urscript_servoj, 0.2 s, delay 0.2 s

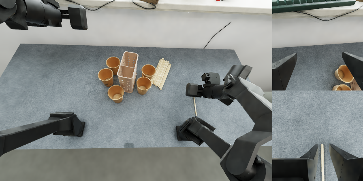R joints -33 64 30 -34 -11 -27, 207 -345 47, 40 -2 -92, -7 -100 0, 19. L joints 0 71 74 -44 1 0, 354 247 286, 75 -2 -66, -2 -100 1, 86. Camera -27 -2 546, 41 -3 -91, 4 -100 5
servoj([-0.5822, 1.1254, 0.5152, -0.5967, -0.1983, -0.4745]) # right
rq_move(198) # right
servoj([-0.0061, 1.2324, 1.2902, -0.7748, 0.0143, 0.0065]) # left
rq_move(1) # left

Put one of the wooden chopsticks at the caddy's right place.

servoj([-0.4025, 1.3036, 0.6767, -0.5866, -0.1063, -0.2359]) # right
rq_move(195) # right
rq_move(0) # left
